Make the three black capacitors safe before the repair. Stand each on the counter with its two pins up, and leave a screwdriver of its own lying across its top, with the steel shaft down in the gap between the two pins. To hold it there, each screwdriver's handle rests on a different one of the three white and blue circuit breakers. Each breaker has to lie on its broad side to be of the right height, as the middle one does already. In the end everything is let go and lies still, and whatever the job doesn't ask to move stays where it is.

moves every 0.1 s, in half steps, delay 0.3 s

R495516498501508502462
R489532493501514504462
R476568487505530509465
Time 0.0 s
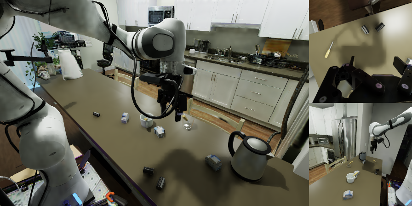C529 R519588370502597475449522583088e412498335

R466598482509544514475
R456632477514560516486
R450656473517570517500
R445670471519576517500
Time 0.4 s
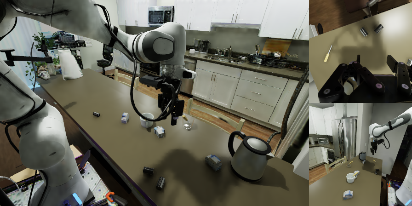C529 R516594368496597476457520588054e414498335

R443674469520578514500
R443666471519572512500
R446658474519568510500
R458626483515552505500
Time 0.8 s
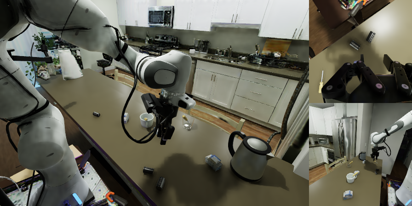C529 R508618364480597489489509599050e420498338

R471598491510538503500
R486558496504522501500
R496526501502514499500
R501508502501508497500
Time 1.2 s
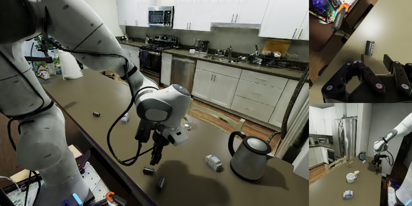C529 R502637361474597502514501599050e427499340

R503500503501506497500
R501498504501506497500
R501498502502506499500
hold
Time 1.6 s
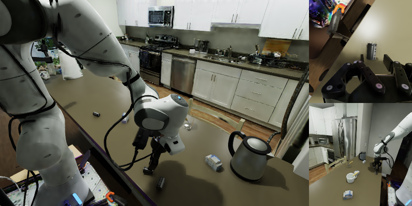C529 R500643361474596504519501598050e431499342

hold
hold
hold
hold
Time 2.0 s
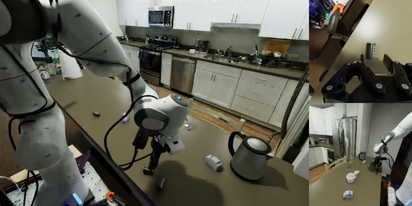C529 R500643361474596505521500598050e431499342

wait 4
R496506501
R496514501501502497500
R491534503
R486552503500504500500
R484564503
R485572505
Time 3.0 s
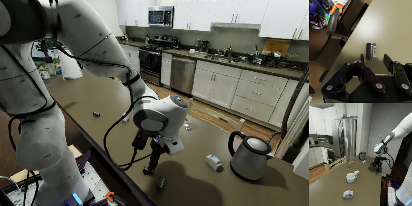C529 R500644361475597506523500597050e432499342

R489564506
R494556508499494503500
R499538509499492503500
R501526508499492503500
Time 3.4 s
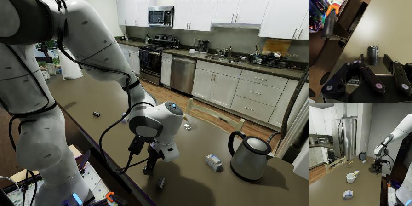C529 R497651361476597507527499596050e435500344

R503516508501492502500
R505512509500492500500
R505510509500492500500
R503510509501494502500
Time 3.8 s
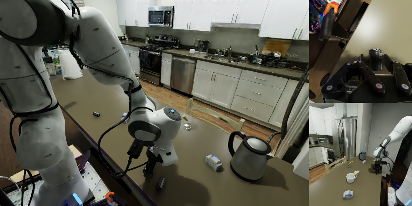C529 R496655361475597507527500596050e438501346

R503510508
R504510505
R507506502
R507504502
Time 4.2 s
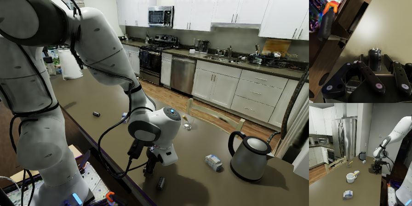C529 R496655362475597507525499597050e439501346

R504500501
hold
hold
R498496501
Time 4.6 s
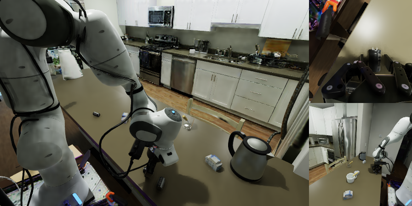C529 R497656362475597506524500597050e440502347

R498496501
R498496501
R498496501
R498496501
R498496501
R498496501
R498496501500500500460
R497496499500500500460
R497494499500500500460
R497494499500500500463
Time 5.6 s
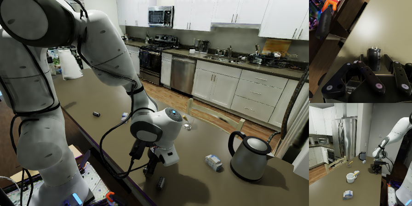C529 R497656362475597506524500597049e441502347

R496494499500500500472
R496496499500500500472
R495480498500500500472
R495462498
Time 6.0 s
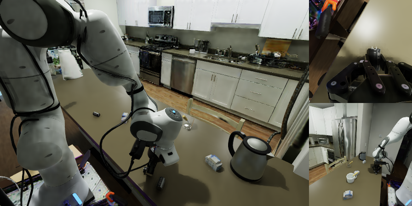C529 R498656362475597507524500597029e440502347

R495434521
R496412544
R499430598
R501456648
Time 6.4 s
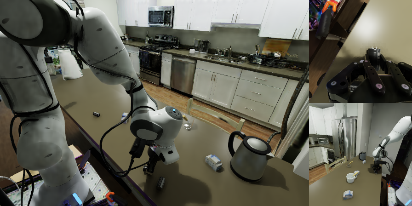C529 R497654363475596507523499597029e438501346

R500486680
R500508697
R502536669495502504490
R509558635495504504490
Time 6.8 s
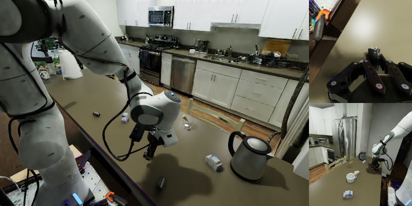C529 R497642380476597508522497597029e431499345

R517574579495504504490
R523580541496506501490
R523574517496506501490
R520562510
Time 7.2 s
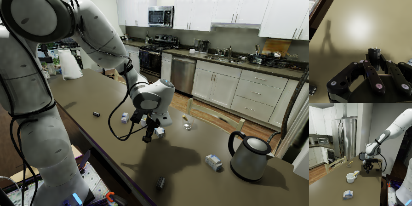C529 R494643401476597507521498598029e434501352

R516550509
R516542509
R514534510
R512528511
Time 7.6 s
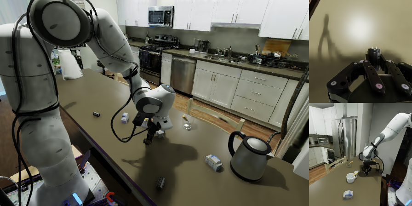C529 R495651403474596506523500597028e441503358

R512524511
R512522509
R512522509
R512522509
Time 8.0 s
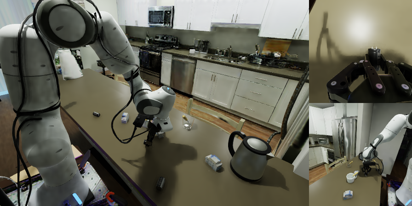C529 R495653403474596506524501597028e442504359

R511520507
R508516504
R505510502
hold
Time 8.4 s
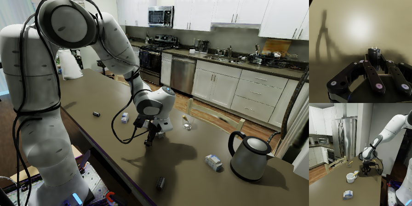C529 R496654404475597506524500597028e443505360

hold
R500494500
R497494499
R497494499
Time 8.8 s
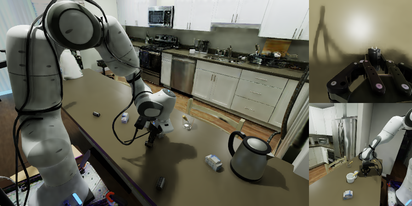C529 R497656404475597506524500597028e445506362

R497494497
R497494497
R497494497
R497494497
R497494497
R497496497500500500522
R497496497500500500522
R494498496500500500522
R494498496500500500514
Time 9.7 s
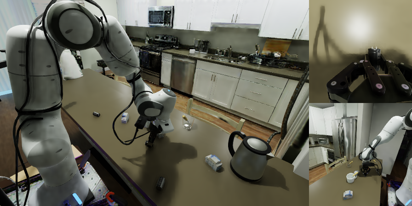C529 R498656405475597506524500597028e445506362

R498486494499500498500
R502472495498500494500
R503472497493500473500
R503474497488500453500
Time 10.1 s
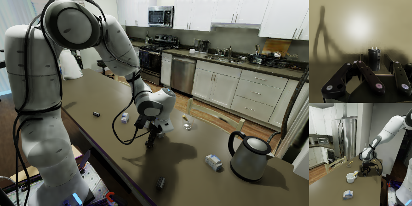C529 R497655405475597506524500597050e444505361

R497482499484502442500
R485486505485502440500
R484488508490502446500
R488490508493502451500
